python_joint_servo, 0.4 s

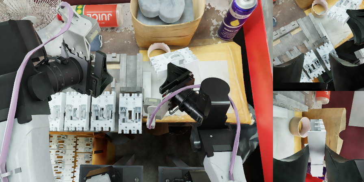R joints 3 61 29 4 -35 -94, 335 -53 169, 69 61 -39, 43 8 90, 31. L joints 15 78 85 -68 36 31, 297 131 266, 54 -47 -70, -49 -85 19, 56. Camera 144 8 706, 23 7 -97, 1 -100 -7
right.servo_j([0.053, 1.069, 0.508, 0.069, -0.606, -1.639])
right.gripper.move(0.031)
left.servo_j([0.260, 1.364, 1.491, -1.182, 0.636, 0.544])
left.gripper.move(0.056)

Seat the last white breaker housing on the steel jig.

right.servo_j([0.174, 0.952, 0.454, 0.084, -0.670, -1.665])
right.gripper.move(0.000)
left.servo_j([0.096, 1.605, 1.799, -1.341, 0.658, 0.582])
